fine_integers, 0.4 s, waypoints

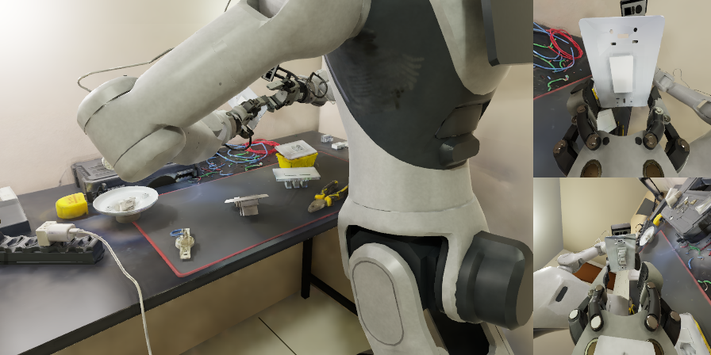R 457 -36 225, -9 100 3, 50 8 -86, 53. L 392 43 197, 40 -91 -1, -52 -24 82, 86. Camera -419 628 420, 74 -56 -38, -61 -80 0
45657,-3578,22493,-14727,-4709,-3490,5332,39250,4267,19719,16280,-1539,7943,8598

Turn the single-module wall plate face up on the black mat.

47141,-7145,22528,-14768,-4685,-3542,5344,39507,7466,18433,18067,-5288,7347,6000
